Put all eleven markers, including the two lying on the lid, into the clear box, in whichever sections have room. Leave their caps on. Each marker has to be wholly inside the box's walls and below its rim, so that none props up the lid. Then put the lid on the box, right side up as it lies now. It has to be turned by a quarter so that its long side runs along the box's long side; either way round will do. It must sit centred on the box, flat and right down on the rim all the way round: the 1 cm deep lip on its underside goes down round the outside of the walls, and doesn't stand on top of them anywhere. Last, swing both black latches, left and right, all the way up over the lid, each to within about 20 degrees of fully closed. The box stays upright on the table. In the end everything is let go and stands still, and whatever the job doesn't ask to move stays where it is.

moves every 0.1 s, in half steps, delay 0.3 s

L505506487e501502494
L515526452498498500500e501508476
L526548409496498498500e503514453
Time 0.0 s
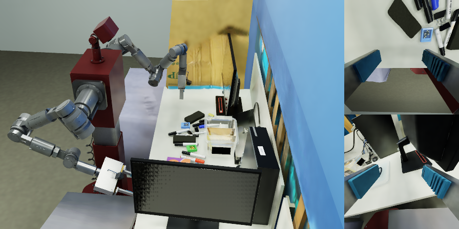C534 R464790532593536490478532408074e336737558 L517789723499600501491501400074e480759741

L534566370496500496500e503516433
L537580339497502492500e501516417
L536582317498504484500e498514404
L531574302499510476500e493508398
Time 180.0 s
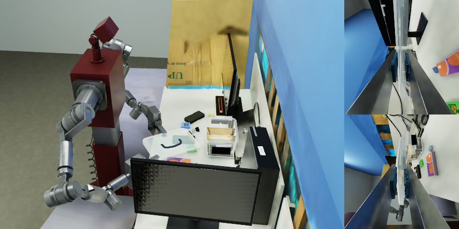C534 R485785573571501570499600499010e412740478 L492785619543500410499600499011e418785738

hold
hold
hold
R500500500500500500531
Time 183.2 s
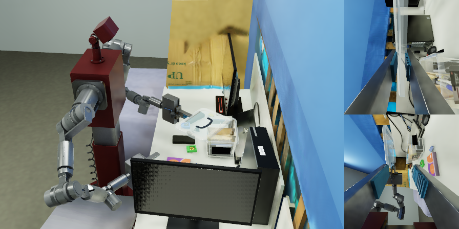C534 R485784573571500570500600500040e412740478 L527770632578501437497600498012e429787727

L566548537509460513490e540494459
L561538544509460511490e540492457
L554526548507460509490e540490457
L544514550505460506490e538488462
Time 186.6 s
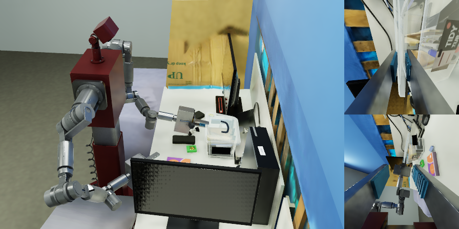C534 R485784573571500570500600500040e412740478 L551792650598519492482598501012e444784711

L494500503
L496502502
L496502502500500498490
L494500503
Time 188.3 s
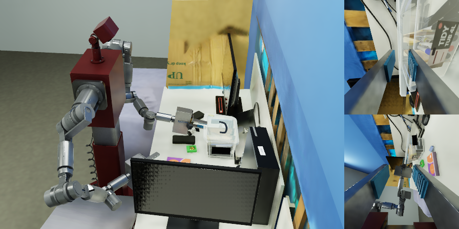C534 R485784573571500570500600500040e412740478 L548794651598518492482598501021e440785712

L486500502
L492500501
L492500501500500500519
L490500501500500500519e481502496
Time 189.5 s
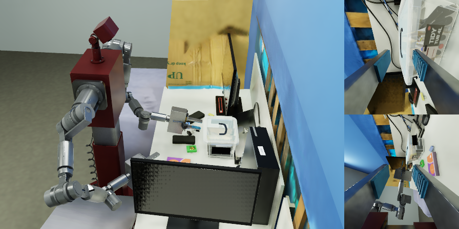C534 R485784573571500570500600500040e412740478 L541794651598518492482598501039e434786713

L496500500
L496500500
L496500500
L494496501e483500494
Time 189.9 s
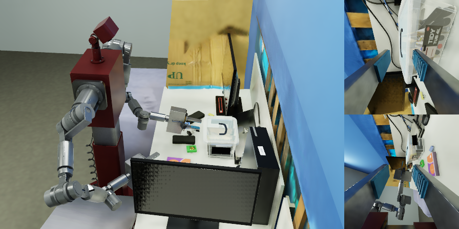C534 R485784573571500570500600500040e412740478 L540794651598518492482598501039e433786713

L492492501e481500494
L494494501
hold
hold
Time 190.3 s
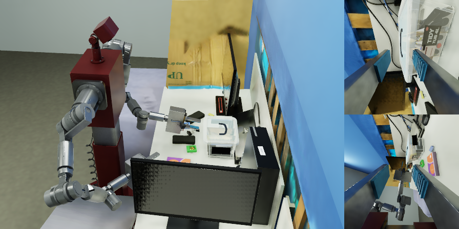C534 R485784573571500570500600500040e412740478 L538793652598518492482598501039e432786713

hold
L500504504496500500500e496500502
L505510513486498504500e490502505
L511520529474496505500e481502510
L515526543462494506500e474502517
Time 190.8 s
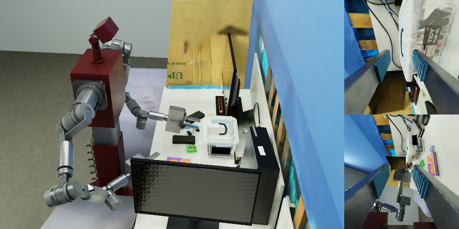C534 R485784573571500570500600500040e412740478 L538793652598518491482598500039e430786713

L514532557457492509500e466502520
L515532567451490509500e462500522
L512532573449490510500e458500523
L506528576451490507500e456498525
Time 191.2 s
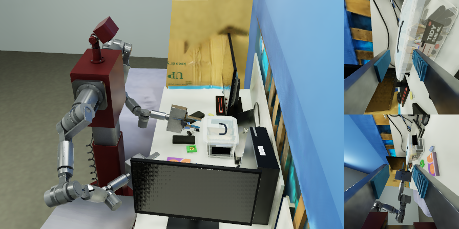C534 R485784573571500570500600500040e412740478 L541797660598520491478594473039e425786716

L502524576454490505500e458496523
L500520570460492504500e462496520
L497514561466494506500e468494518
L495510545476496505500e475496513
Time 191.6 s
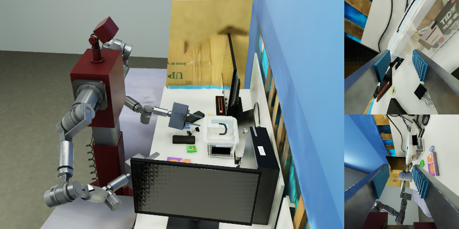C534 R485784573571500570500600500040e412740478 L543803675597522490477575438039e417786720

L497506526486498502500e485498508
L497502510e494498505
hold
hold
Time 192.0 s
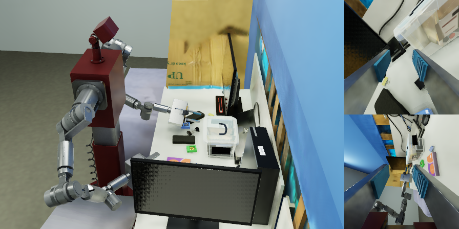C534 R485784573571500570500600500040e412740478 L542805685597522489477562425039e412785723

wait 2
L504504502496498502500e504500496
L515510506487494505500e509502489
L525516509473492511500e518502482
L531522509461490514500e524502477
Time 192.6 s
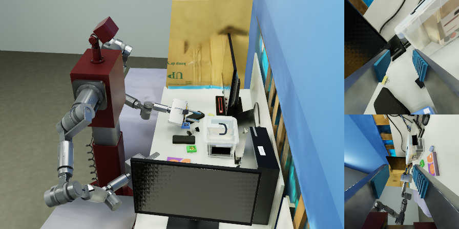C534 R485784573571500570500600500040e412740478 L543806686597523489477559423039e412785722

L537524506453488515500e527502473
L539520504451486515500e531500470
L536514498451488513500e531500470
L531510493455490511500e525498473
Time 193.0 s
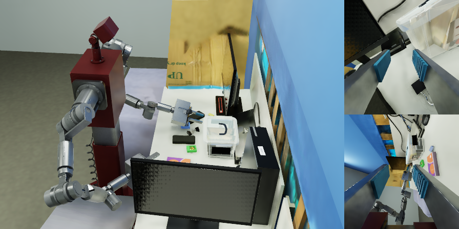C534 R485784573571500570500600500040e412740478 L549810687595529489479537410039e416786719

L523506493465492508500e522498478
L516502496478494504500e513498487
L506500499490498503500e506500495
hold
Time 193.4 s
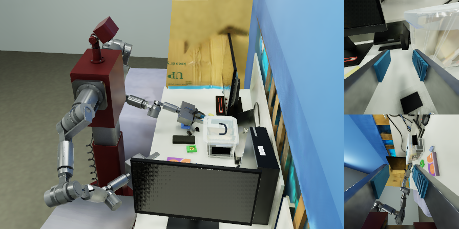C534 R485784573571500570500600500040e412740478 L555812686593533486484505401039e421786714

hold
hold
hold
R500498502e500502500
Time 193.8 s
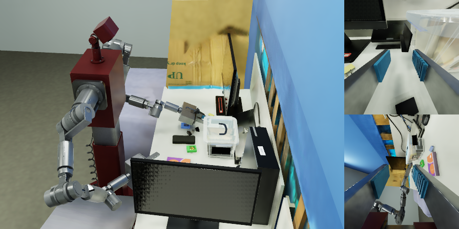C534 R485784573571500570500600500040e412740478 L556813686593534486485500401039e422785713

R502498504498502496500e500506502
R505494508495506492500e501512506
R507494509495510490500e501518508
R509494509495512489500e501524512
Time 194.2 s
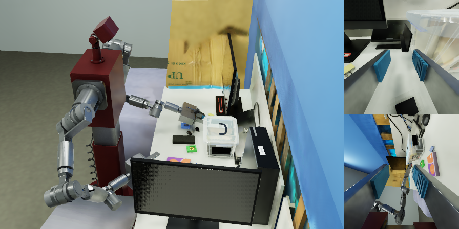C534 R485784574572499570502600499040e412741478 L556813686593534486485500401039e422785713

R511496511493514489500e502526514
R511498509491516491500e500528514
R511502507489518491500e496528517
R511506505487518493500e496530517
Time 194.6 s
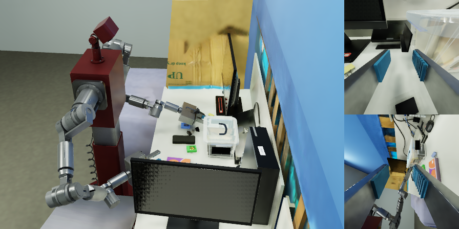C534 R488783575577497563510599492040e412745480 L556813686593534486485500401039e422785713

R510510503485518496500e494528517
R508512501486516498500e492526517
R504514500486514500500e492524515
R504514500488512499500e494520515
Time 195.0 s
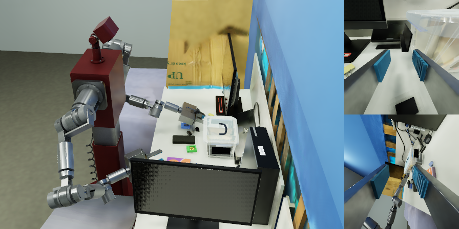C534 R490784576585498553515597480040e412750484 L556813686593534486485500401039e422785713

R502512500492508501500e495516513
R500508500496506500500e497510506
Re498504502
hold
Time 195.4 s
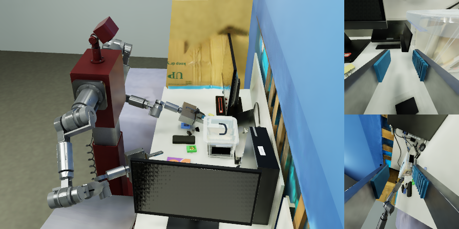C534 R491786576589502546513595470040e411754486 L556813686593534486485500401039e422785713

hold
hold
hold
R502502502498500500500e502500500
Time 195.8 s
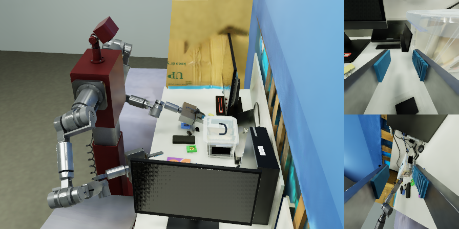C534 R491786576590502544513594470040e411756487 L556813686593534486485500401039e422785713

R510506503494500499500e504504504
R521514506490502497500e511512511
R531520509485504496500e516520518
R540526512481506492500e521526526
R548530515477506490500e526530531
R554532518473506493500e530532537
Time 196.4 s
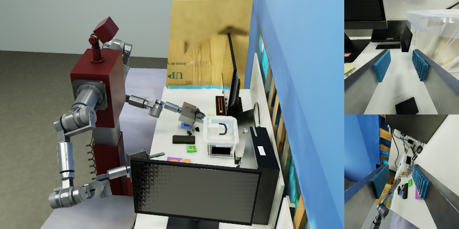C534 R494790577590504543514592462040e412758490 L556813686593534486485500401039e422785713

R563532521471508493500e535534542
R567534525469510491500e538536552
R571532528467510492500e539536558
R574530532465510494500e539532562
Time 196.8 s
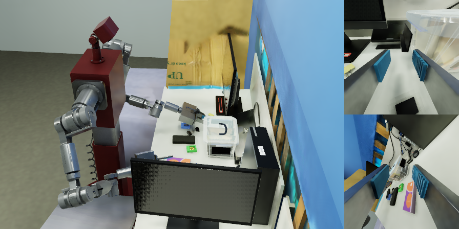C534 R506797580593506537517581443040e418765497 L556813686593534486485500401039e422785713

R574528534465510496500e541528566
R574524536466508498500e542524570
R573522540466508500500e540520574
R567520543466508502500e539518578
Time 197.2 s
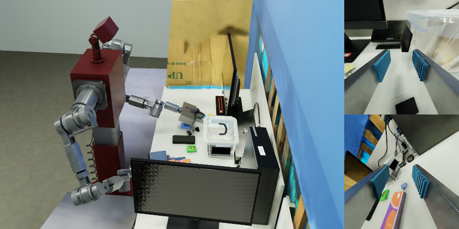C534 R521804586596510527516561422040e427771510 L556813686593534486485500401039e422785713

R561516546468506501500e535512579
R557514546470506503500e533508579
R549512547471506507500e531502577
R543510548473504507500e526498574
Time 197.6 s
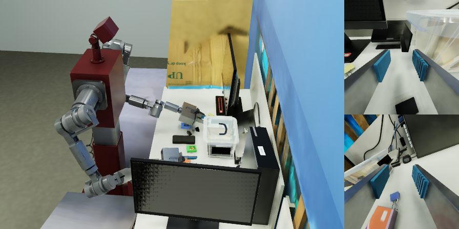C534 R536809594597517518511538408040e435775526 L556813686593534486485500401039e422785713

R535508546475500507500e521496568
R529508545477500509500e517494563
R523506542481500510500e514492559
R516504538483498508500e512490551
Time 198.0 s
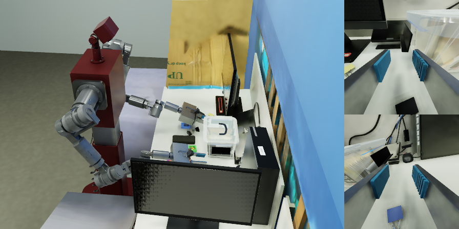C534 R546812604596526510506515401040e441775542 L556813686593534486485500401039e422785713

R512504535485498508500e511490543
R509504529489498505500e508492535
R504502522492498505500e503494526
R501500512e502496514
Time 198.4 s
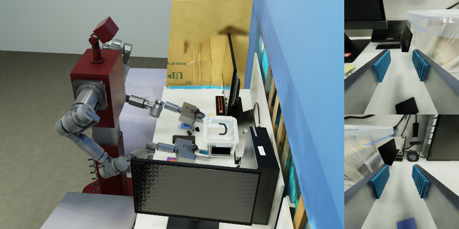C534 R550813610594532507507503400040e443774551 L556813686593534486485500401039e422785713

R501500506e501498506
hold
hold
hold
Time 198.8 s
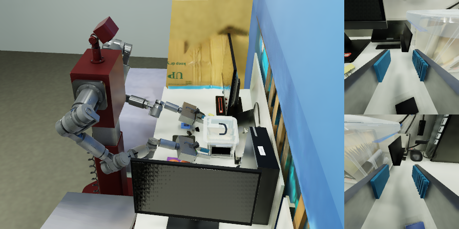C534 R550813613594534507507500400040e444773556 L556813686593534486485500401039e422785713

hold
R512502503 L512504497
R523502506 L521508492
R527502509 L527506491
R521502508 L523506493
R521504504 L522506498e526502513
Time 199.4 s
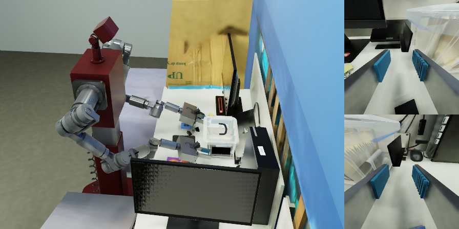C534 R553814614594534507507500400040e445772557 L558814686593534486485500401039e424785712

R524508499 L524508501e530502521
R516504500 L516504502
R503498490e512496483 L507496511
R498496478e512500464 L503496524
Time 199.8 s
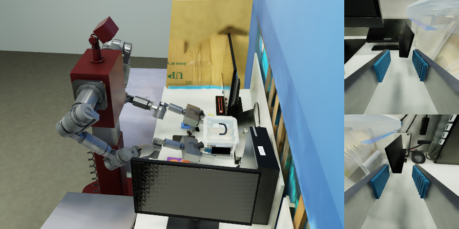C534 R558815614594534507507500400040e448769559 L563815685593534486485499401039e429785713

R499496470 L501496528e508504551
R500500478 L500498518e509504541
R500492482 L502490516
R500482482 L502480516
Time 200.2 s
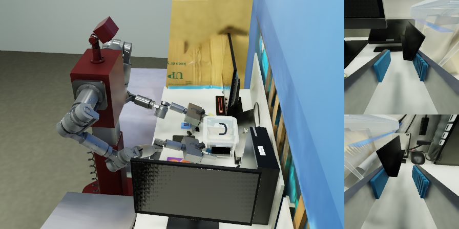C534 R558814611594534508508500400040e449769556 L564815689593534486485500401039e431786718

R500480478 L502478518
R498482482 L502482516
R499478488 L501480508
R499474494 L500474504
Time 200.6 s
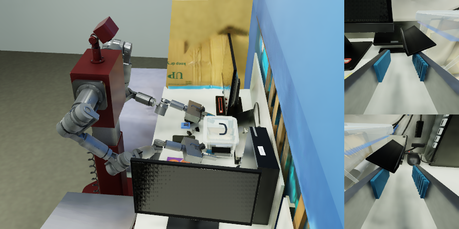C534 R558811608594534508508500400040e449770552 L564811692593534486485500401039e432786725

R502472496 L500472504
R502484498e511492489 L500484502
R500486504e512490497 L499486494
R501480510 L498480486
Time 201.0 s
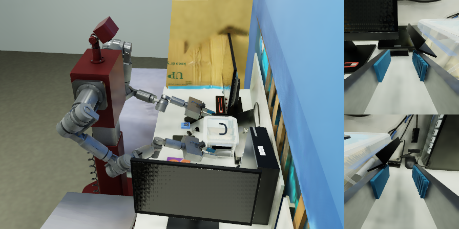C534 R557806607594534508508500400040e450769548 L564806694593534486485500401039e434786729

R501482512 L499480488
R502488518 L498486482
R503492524 L497492476
R502494518 L498496484
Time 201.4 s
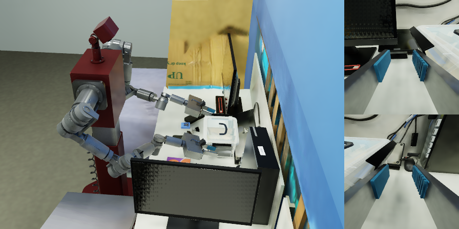C534 R558803608594534507507500400040e452768549 L564803692593534486485500401039e435786729

R499498506 L502498496
R495498490 L499498510
R494496481 L496496519
R496496482 L498496516
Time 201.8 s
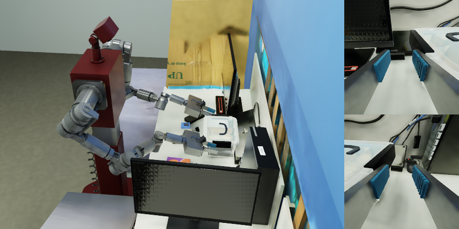C534 R558802610594535507507500400040e452767550 L564802689593534486485500401039e435786728

R489492487 L489492511
R479488492 L481488508
R477486492 L477486509
R477486492 L477486509
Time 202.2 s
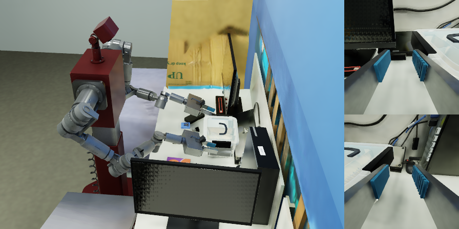C534 R557799608594534508508500400040e452768547 L563800692593534486485500401039e434786731

R477486492 L477486509
R477488492 L477488509
R477486492 L479488508
R485492494e501498488 L486492504
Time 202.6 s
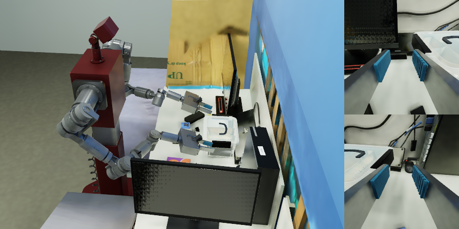C534 R552796607594534508508500400040e450769544 L558797694593534486485500401039e431786733

R496498496e505496491 L494498501
hold
hold
hold
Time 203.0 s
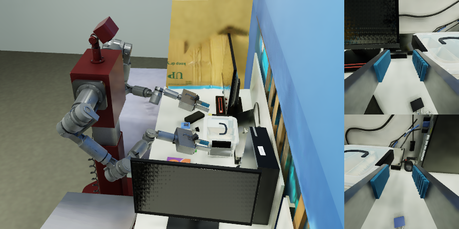C534 R548795606594534507508500400040e449770542 L555795695593534486485500401039e429786735

hold
hold
hold
hold
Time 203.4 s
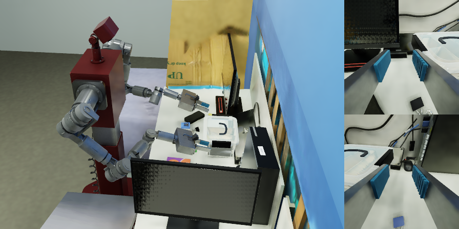C534 R548795606594534507508500400040e449770542 L555795695593534486485500401039e429786735

hold
hold
hold
hold
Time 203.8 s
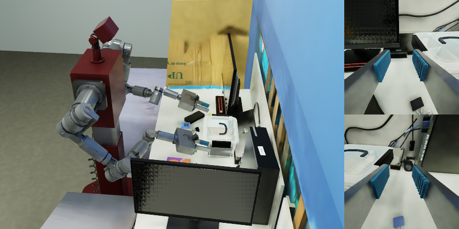C534 R548795606594534507508500400040e449770542 L555795695593534486485500401039e429786735

hold
hold
hold
hold
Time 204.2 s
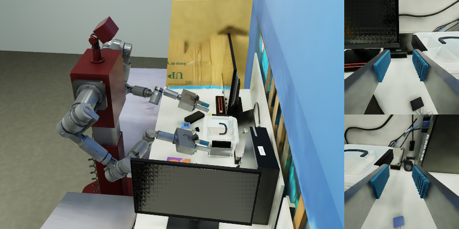C534 R548795606594534507508500400040e449770542 L555795695593534486485500401039e429786735

done
